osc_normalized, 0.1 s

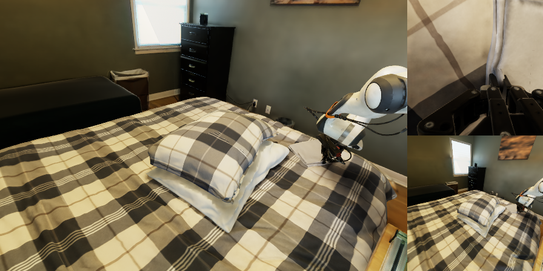R 576 438 48, 10 22 -97, 40 89 24, 9. Camera -544 190 712, 57 64 -51, 77 -64 6

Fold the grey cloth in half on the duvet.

[-0.010, -0.024, 0.027, -0.012, 0.007, -0.001, 0.99]
